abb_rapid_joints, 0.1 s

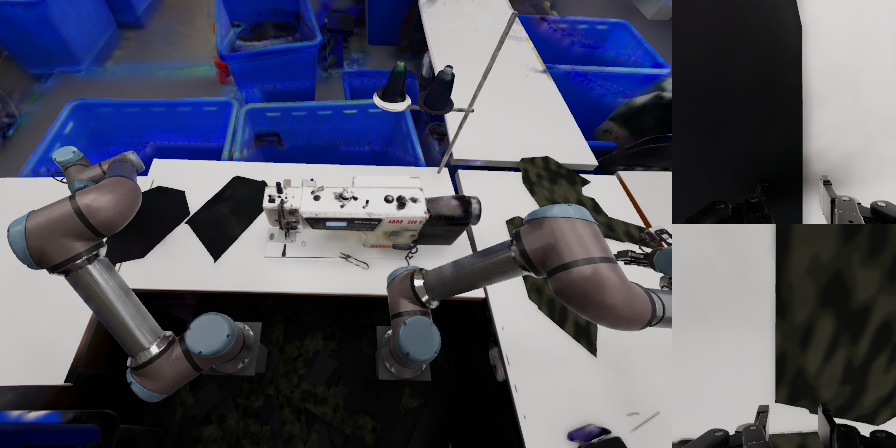R joints 3 -52 69 -105 -65 -72, 282 -992 163, 43 4 -90, 22 97 14, 42. L joints 127 -44 72 -118 -90 45, 517 833 19, 0 0 -100, 13 99 0, 42. Camera -159 -49 1065, 52 0 -86, 2 -100 1
T_ROB_R: MoveAbsJ [2.6,-52.4,69.0,-105.2,-65.0,-72.4], vmax, fine, tool0;
T_ROB_R: g_MoveTo 41.8;
T_ROB_L: MoveAbsJ [126.9,-43.9,72.5,-118.1,-89.5,44.9], vmax, fine, tool0;
T_ROB_L: g_MoveTo 42.3;

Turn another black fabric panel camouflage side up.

T_ROB_R: g_MoveTo 41.6;
T_ROB_L: MoveAbsJ [127.0,-43.5,71.9,-117.9,-89.5,45.1], vmax, fine, tool0;
